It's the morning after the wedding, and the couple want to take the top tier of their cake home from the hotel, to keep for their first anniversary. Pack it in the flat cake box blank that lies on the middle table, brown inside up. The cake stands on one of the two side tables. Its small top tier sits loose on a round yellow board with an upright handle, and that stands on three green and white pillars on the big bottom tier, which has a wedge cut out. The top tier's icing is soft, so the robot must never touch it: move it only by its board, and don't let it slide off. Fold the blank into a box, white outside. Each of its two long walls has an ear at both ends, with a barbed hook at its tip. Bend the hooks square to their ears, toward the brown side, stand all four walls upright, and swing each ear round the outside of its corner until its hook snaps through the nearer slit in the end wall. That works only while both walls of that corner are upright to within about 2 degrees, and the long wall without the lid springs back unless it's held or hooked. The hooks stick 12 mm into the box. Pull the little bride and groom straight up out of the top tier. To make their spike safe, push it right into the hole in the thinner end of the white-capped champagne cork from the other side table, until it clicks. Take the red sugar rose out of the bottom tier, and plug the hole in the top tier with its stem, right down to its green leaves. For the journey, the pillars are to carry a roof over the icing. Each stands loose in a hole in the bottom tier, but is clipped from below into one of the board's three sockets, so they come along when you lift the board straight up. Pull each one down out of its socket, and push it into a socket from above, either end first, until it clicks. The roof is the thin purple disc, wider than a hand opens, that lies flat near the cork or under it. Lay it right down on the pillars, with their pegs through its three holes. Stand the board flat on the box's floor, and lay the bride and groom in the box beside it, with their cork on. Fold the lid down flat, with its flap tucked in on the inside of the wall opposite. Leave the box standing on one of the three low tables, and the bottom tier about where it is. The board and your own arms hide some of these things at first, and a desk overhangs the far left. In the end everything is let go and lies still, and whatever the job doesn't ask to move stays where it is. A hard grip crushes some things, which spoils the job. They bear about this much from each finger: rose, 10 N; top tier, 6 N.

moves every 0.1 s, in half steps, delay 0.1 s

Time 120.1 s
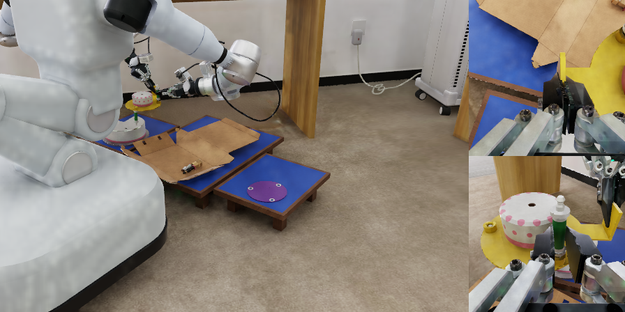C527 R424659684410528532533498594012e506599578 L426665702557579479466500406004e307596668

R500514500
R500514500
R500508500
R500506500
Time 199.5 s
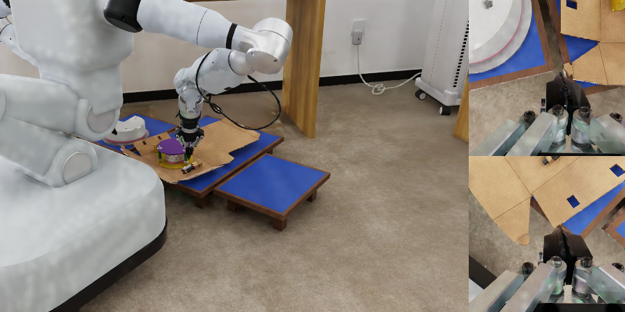C527 R462692606493597523600506504000e522574526 L391694668535589530566500424000e287580658

R481508479493536500500
R473508480492536503500
R475506481494538502500
R476508480493538500500
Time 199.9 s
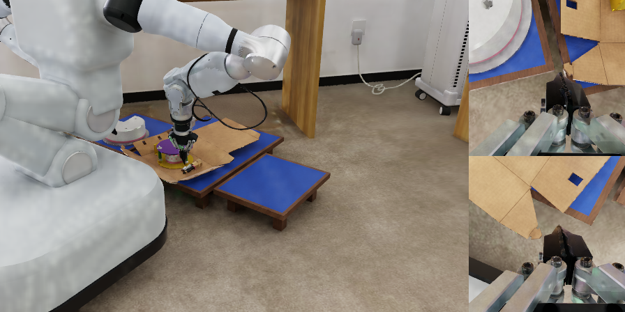C527 R459694602499598519597505476000e521579529 L391694668535589530566500424000e287580658

R475508478491536501500
R476508480494536502500
R476508480494538502500
R476508480491536501500
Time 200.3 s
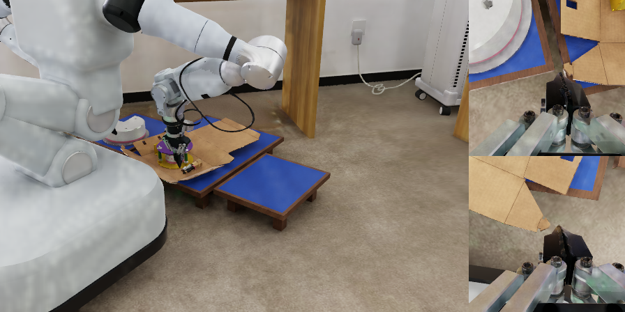C527 R456696597503599513586504450000e519586531 L391694668535589530566500424000e287580658

R480506485494528502500
R485506489496522501500
R493504490497514500500
R491504494497514500500
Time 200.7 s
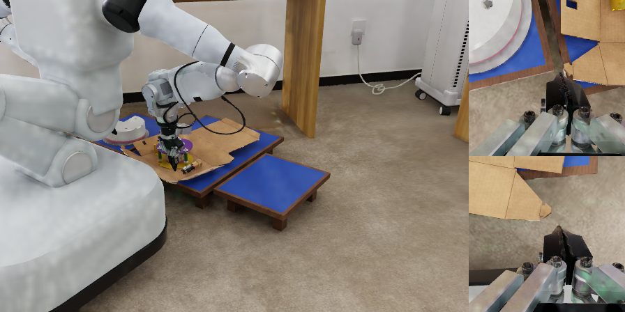C527 R453697595505599509577502436000e517590533 L391694668535589530566500424000e287579658

R491504491496518501500
R488504489496520501500
R493504490497518500500
R493504493498510501500
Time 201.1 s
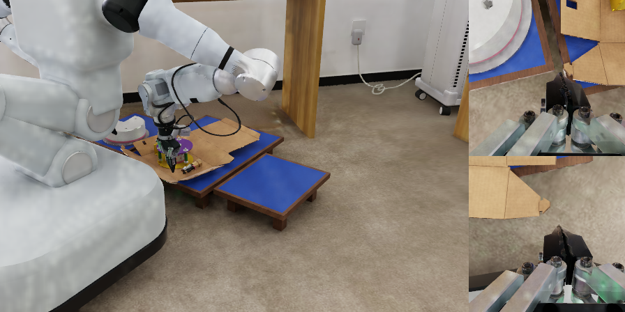C527 R452697593506600507568501427000e516593533 L391694668535589530566500424000e287579658

R498502497
hold
hold
R515526507 L509524513
R530550515 L518550526
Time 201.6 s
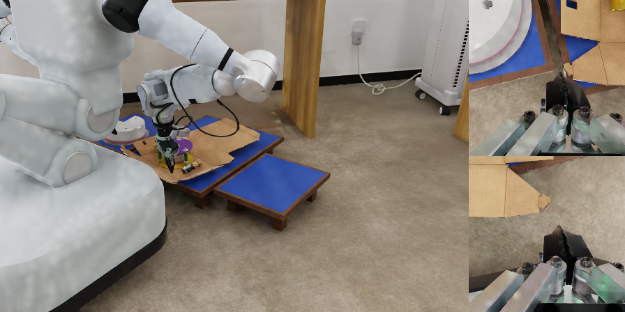C527 R452699593505600506567501426000e516594534 L392696668535589530565499424000e288582658

R540562516 L521560534
R525566512 L513566522
R510572507 L507570507
R495544506 L507542493
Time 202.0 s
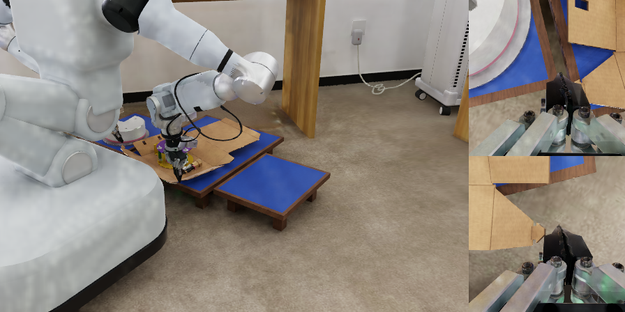C527 R457712597505600507567501425000e515596535 L396709672536588530565500424000e291589657

R490512507 L508512487
R485492513 L514492485
R487488516 L516488481
R486488522 L518490477
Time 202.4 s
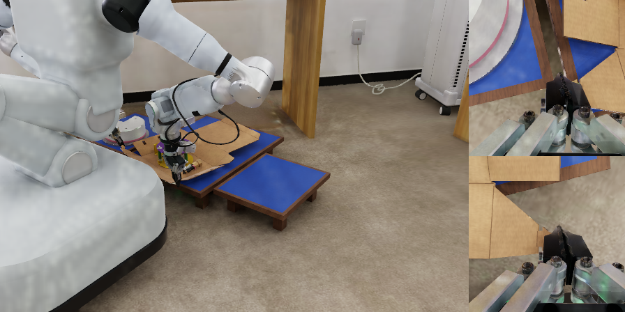C527 R455713598506600505567500426000e513599538 L397709671535588531566500425000e293593657

R483490524 L519492475
R497470507 L503474490
R515450490 L490452510
R540440504502500496500 L510440535
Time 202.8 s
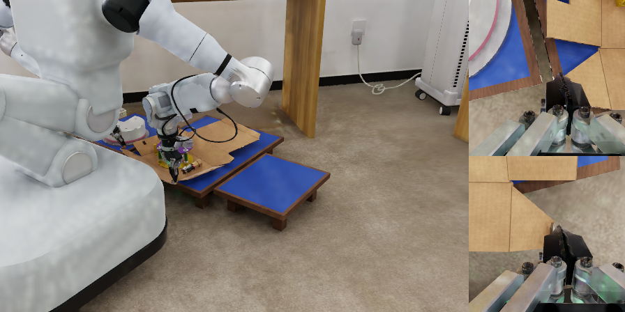C527 R454707599505600506567501426000e514598539 L397705669534589530566500425000e293592657

R551440527504500495500 L538438544
R560460546507500493500 L554456552504500495500
R563482551509500491500 L556480556504498495500
R565496550507500493500 L557496550
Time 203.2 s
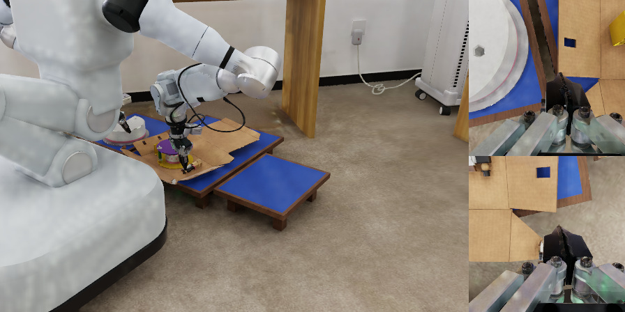C527 R464700605509599509567500426000e517592536 L405697678536588531566499425000e294591660

R547496535505500494500 L539496538
R547496535505500494500 L538494539503500498500
R552496542505500494500 L546498544
R566494549506502491500 L557494553502500496500
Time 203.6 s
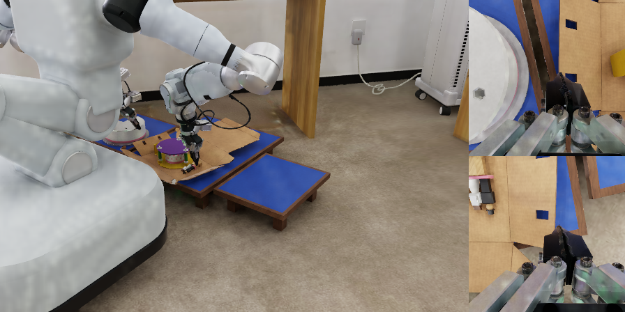C527 R474699613513598512567500426000e518590537 L414696686537588531566500425000e300595662

R544496535505500494500 L538496539
R544496535505500494500e500502500 L537498538e532504524
R553496541505500494500 L547498543502500499500e542506529
R560496546505502494500 L557492553
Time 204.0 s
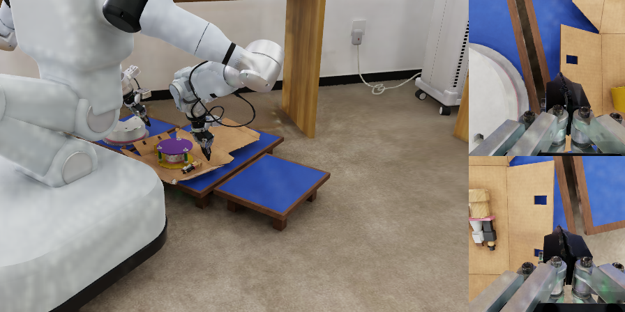C527 R483698621517597516567500426000e519589538 L423695695538586533566499425000e306599665

R543496533504500495500 L537498535
R536496531504500495500 L531498530502500499500
R532496529504500495500 L527498528
R532496529504500495500 L528496526e526490523
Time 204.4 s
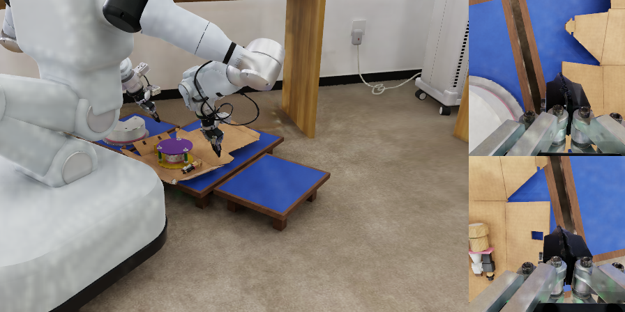C527 R491698626521596518567499426000e519588539 L429695701539586533566500425000e312600669

R526496523 L523496523e523484525
R521496519503500498500 L520498518502500499500
R517496517e498506497 L515500511
R515498514 L514500510
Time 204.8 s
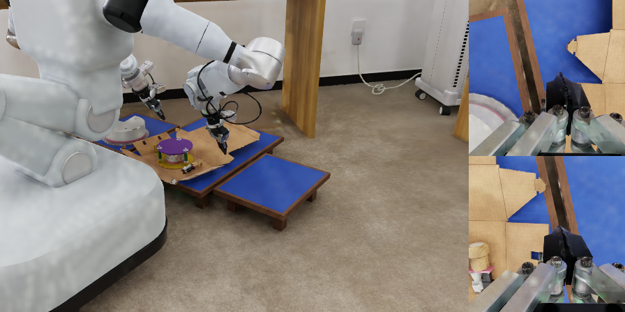C527 R496697630522595520567500426000e519588540 L433695705539586534566500425000e316599672

R512500511502500499500 L515498511e514488517
R511500509 L514498510e515484518
R511500509502500496500 L512498511502502499500
R509498509 L511500505
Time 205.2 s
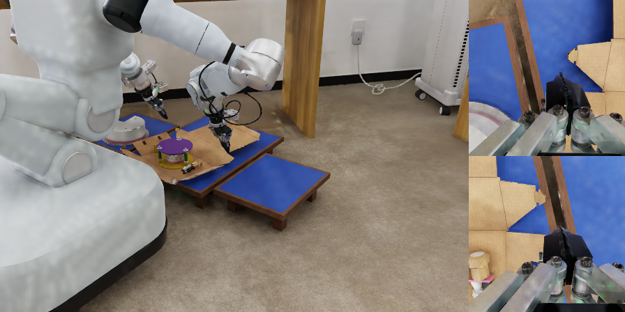C527 R498697632524595521567500426000e519589540 L435694707539585534566500425000e319598674

R502498503 L506500501
L504498499
L504498499
L504498499
L503498498
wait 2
R518522512 L518520515
R535544525 L531542530
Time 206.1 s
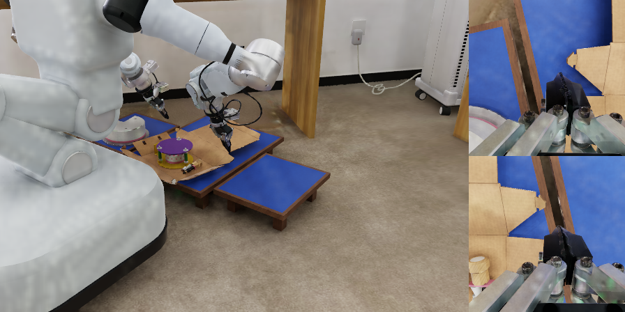C527 R499698633524595522567500426000e519589541 L437696708540585534565499424000e321599674

R539544524 L527544535
R525552514 L511554526
R514566510 L510564517e534512503
R500556503 L504556502e527508503
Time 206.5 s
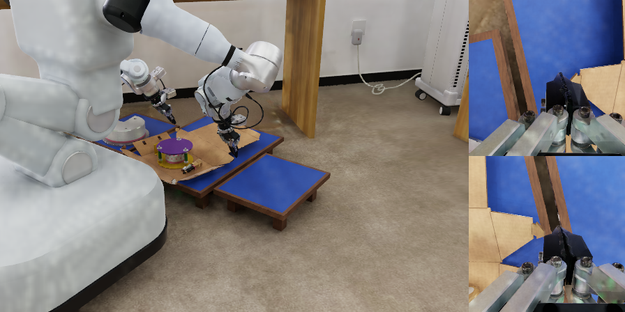C527 R505709638524594522567500426000e517592544 L443706712541585534565499424000e328602675

R491536504 L500534497
R486512512e489518505 L507506493
R487498509e492514503 L507494490
R488492511 L508492487
